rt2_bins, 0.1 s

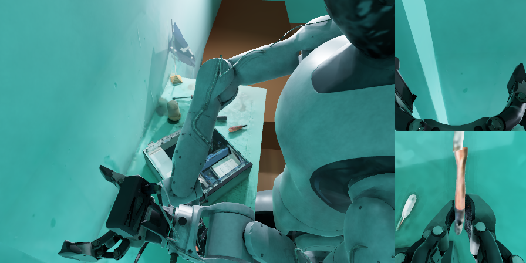R 292 171 53, -20 32 -92, 85 53 0, 12. L 466 227 479, 98 -5 17, -6 -100 0, 121. Camera 266 355 857, 7 -61 -79, -99 -11 0

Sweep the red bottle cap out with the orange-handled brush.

0 128 128 129 128 127 128 255 128 128 128 128 128 128 0
